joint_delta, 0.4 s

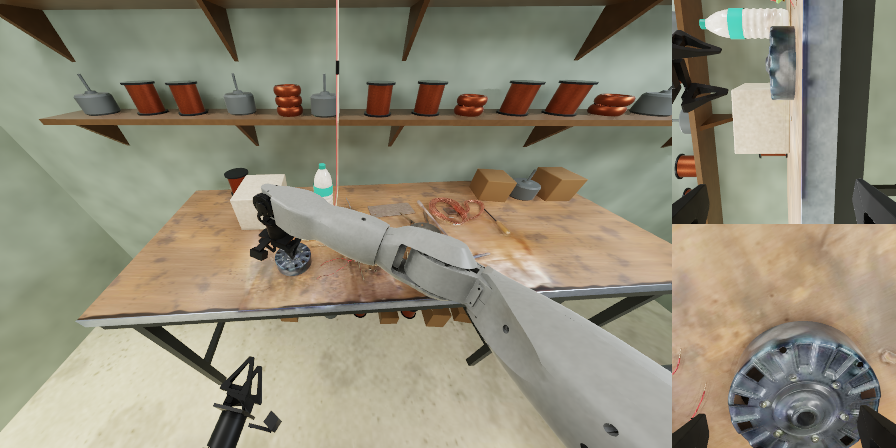R joints -72 4 77 59 23 4 92, 613 239 131, 1 0 -100, 42 91 0, 73. L joints -51 54 -12 -125 -51 27 -34, 315 274 25, 98 -17 -1, -1 1 -100, 71. Torso joints -100. Base. Camera 155 62 638, 77 0 -64, 0 -100 0

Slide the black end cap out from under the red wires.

R500500500500500500500501 L500500500500500500500499 B520497500
